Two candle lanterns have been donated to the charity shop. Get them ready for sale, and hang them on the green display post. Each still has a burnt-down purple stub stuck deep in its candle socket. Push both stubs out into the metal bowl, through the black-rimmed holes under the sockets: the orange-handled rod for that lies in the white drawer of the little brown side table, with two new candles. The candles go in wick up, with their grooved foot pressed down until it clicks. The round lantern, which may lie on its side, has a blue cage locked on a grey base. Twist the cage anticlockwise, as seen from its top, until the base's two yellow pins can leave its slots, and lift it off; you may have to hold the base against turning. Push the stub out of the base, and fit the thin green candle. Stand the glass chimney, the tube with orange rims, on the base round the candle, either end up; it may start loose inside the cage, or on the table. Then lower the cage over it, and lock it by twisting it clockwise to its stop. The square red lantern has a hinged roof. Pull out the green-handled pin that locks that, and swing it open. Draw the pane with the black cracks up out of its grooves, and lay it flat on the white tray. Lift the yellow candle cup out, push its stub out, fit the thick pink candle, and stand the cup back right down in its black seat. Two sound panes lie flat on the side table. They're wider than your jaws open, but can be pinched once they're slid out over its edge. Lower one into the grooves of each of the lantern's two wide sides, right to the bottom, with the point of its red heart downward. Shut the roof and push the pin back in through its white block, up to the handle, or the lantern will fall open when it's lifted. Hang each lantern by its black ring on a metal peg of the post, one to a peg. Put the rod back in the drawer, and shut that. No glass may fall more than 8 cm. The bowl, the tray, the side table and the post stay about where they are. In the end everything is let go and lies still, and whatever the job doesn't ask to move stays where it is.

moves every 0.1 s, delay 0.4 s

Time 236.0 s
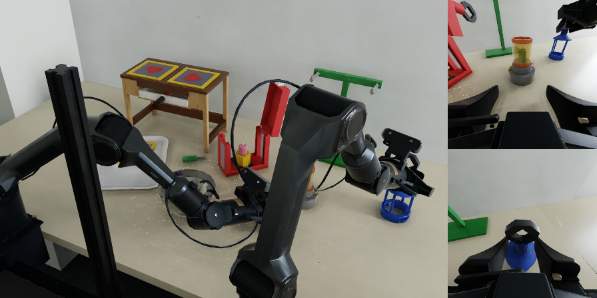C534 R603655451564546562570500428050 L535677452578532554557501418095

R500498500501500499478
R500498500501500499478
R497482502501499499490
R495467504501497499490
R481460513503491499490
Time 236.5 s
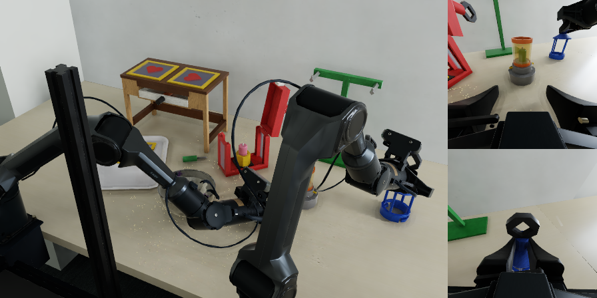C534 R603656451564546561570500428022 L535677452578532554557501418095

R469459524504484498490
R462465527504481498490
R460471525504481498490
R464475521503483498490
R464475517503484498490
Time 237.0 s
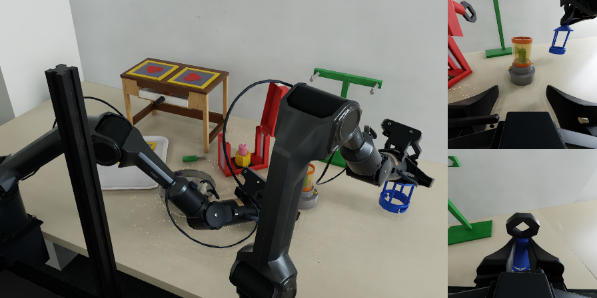C534 R600648453561544566573501431022 L535677452578532554557501418095

R462475516503483498490
R462475514503483498490
R459477512502483499490
R457478509501483499490
R458478507500483499490
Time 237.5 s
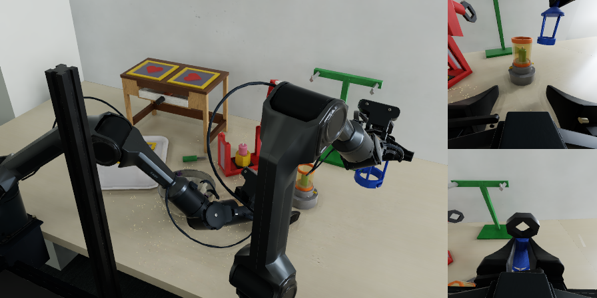C534 R585638462544540580587502451022 L535677452578532554557501418095

R457480503498483499490
R456481500497483499490
R458481499497484499490
R462482498497486499490
R467484497497489498490
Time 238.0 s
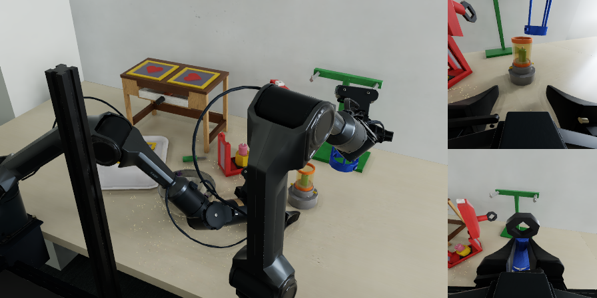C534 R569630466523539589596502474022 L535677452578532554557501418095

R474486497497491498490
R480488497498493498490
R488489498499496498490
R493493499499498498490
R496496499
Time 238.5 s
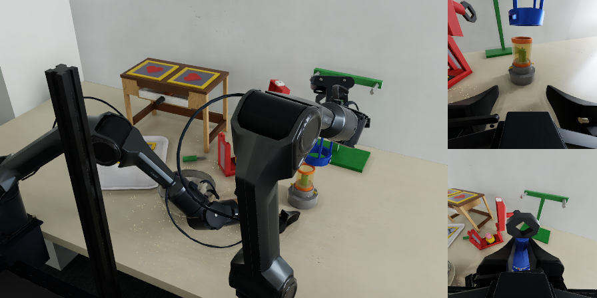C534 R552625465504543590600502495022 L535677452578532554557501418095

R499498500
R501501500
R502504500
R503505500
R505506500501502499490
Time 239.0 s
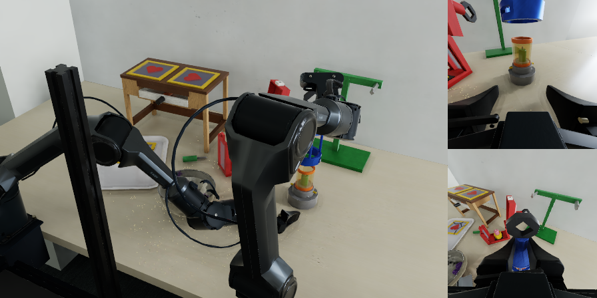C534 R547624465498546589600501502022 L535677452578532554557501418095

R506505501
R505503501
R505502501
R505501500
R505501500
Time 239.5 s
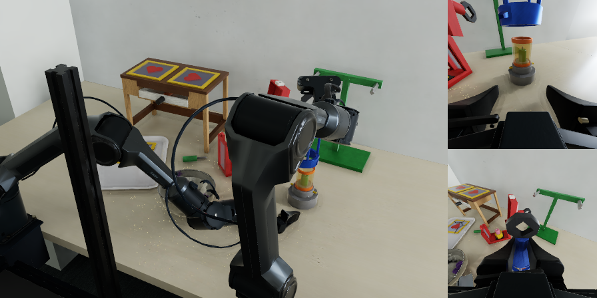C534 R546626464497545589600501503022 L535677452578532554557501418095

R505501500
R505501500
R505501500
R504501500
R503501500
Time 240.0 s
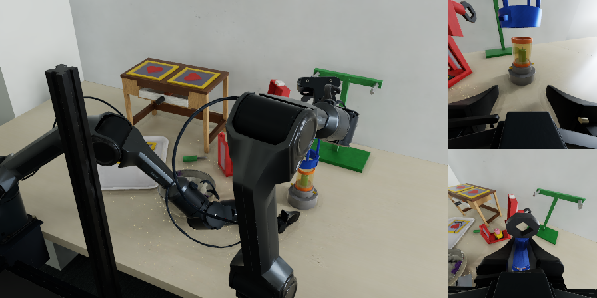C534 R546626464497545589600500503022 L535677452578532554557501418095

hold
hold
hold
hold
R500502499501500499490
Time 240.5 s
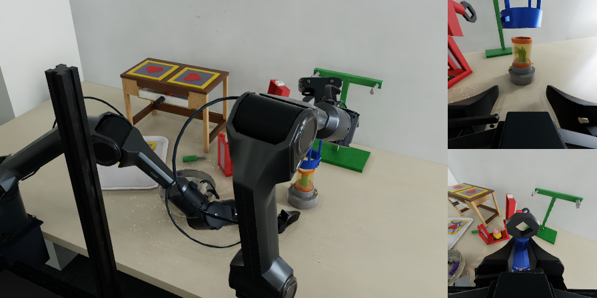C534 R547627465499545589600500502022 L535677452578532554557501418095

R501505498502500499490
R501505497
R501506497503501499490
R500505497504500499490
R499504498504500499490
hold
R497498500
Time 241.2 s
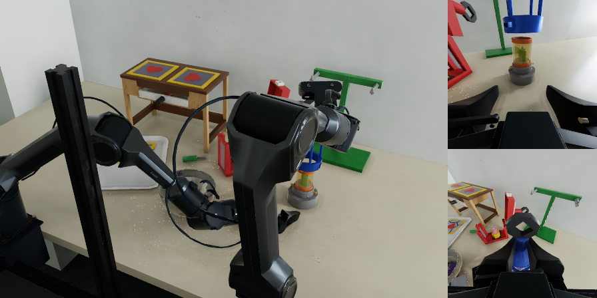C534 R547628464500544590600499501022 L535677452578532554557501418095

R497497501
R496498501
R496498501
R497499500
R499499500
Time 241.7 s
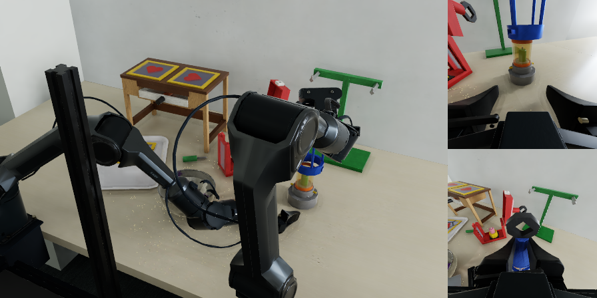C534 R548630463502542591600497499022 L535677452578532554557501418095

hold
hold
hold
R500502500
R500505500
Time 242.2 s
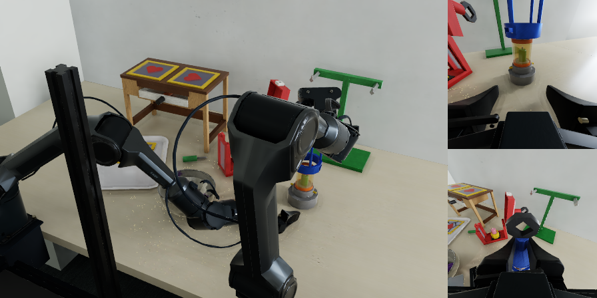C534 R547630463501541591600498500022 L535677452578532554557501418095

R500507500
R499508500
R499513501500497500490
R499518501500495500490
R499520501500493500490
R500518500500494500490
R500514500501495500490
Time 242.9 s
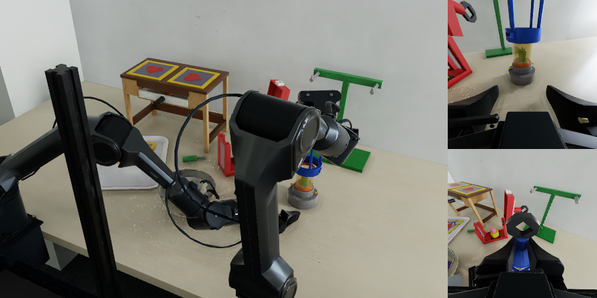C534 R547632463500541591600498500022 L535677452578532554557501418095

R499508500501497499490
R499507500501497499490
R499507500
R499508500500497500490
R499509500500497500490
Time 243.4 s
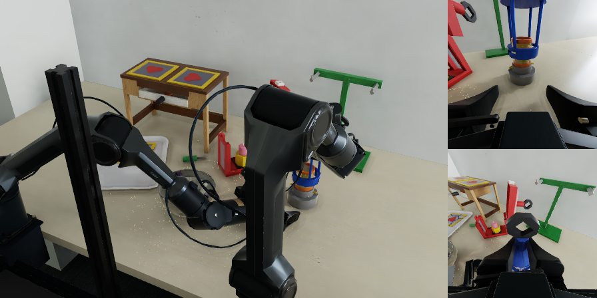C534 R547639463494542591600499508022 L535677452578532554557501418095

R499509500500497500490
R498506500501497500490
R498502500
hold
hold
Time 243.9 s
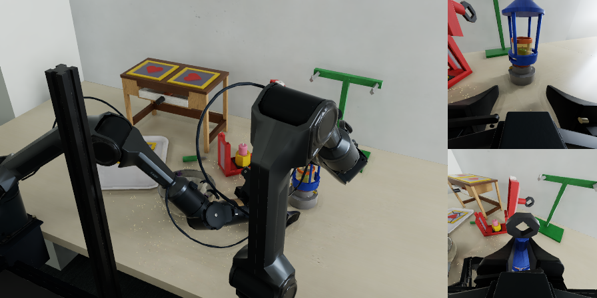C534 R547642463491541591599498511022 L535677452578532554557501418095

hold
hold
R499501500
R499502499
hold
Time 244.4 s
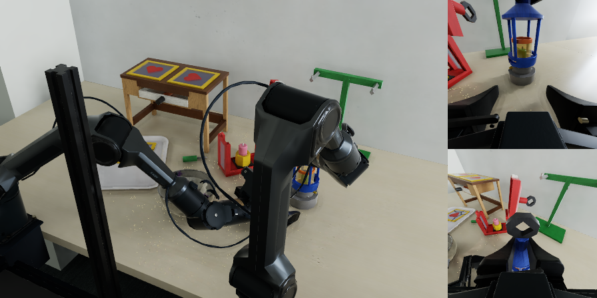C534 R547643463489541591599498513022 L535677452578532554557501418095

hold
hold
hold
R500501500
R500503501
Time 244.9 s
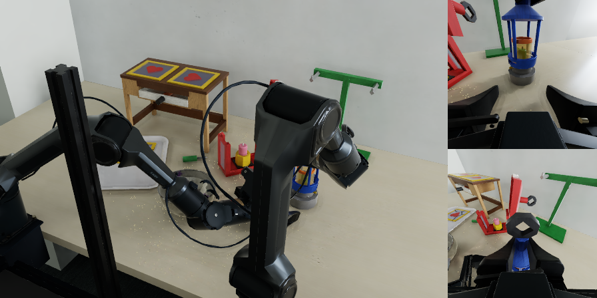C534 R547644463489541591599498513022 L535677452578532554557501418095

R500504501
R500505500
R500506500
R500508500
R500508500
R500508500
R500508501
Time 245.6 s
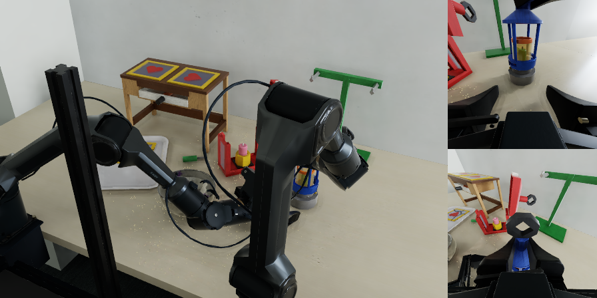C534 R547645463489541591599498513022 L535677452578532554557501418095

R500508501
R500507500
R500506499
R499503499
R499502499
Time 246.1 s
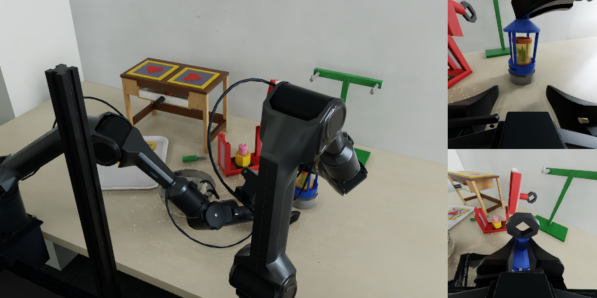C534 R547648463489540591599499513022 L535677452578532554557501418095

R499503500
R499503500
R499502499
R499502500
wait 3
L508506508
L516512515500499500500
L514512514
L514512518
L514509517
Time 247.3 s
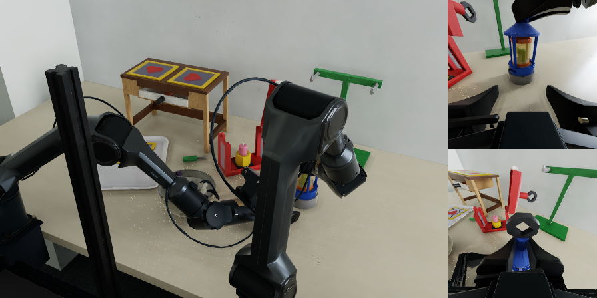C534 R547649463489540591599498513022 L535677452578531554557500418095

L516506516
L510506512
L507506510
L507506509
L507505509
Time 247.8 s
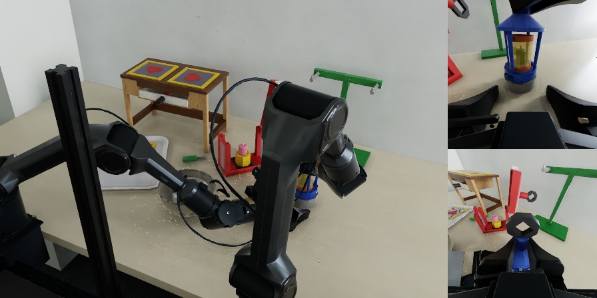C534 R547649463489540591599498513022 L542680456578530554557500418095

L506505509
L506505509
L506505509
L506505508
L503505507
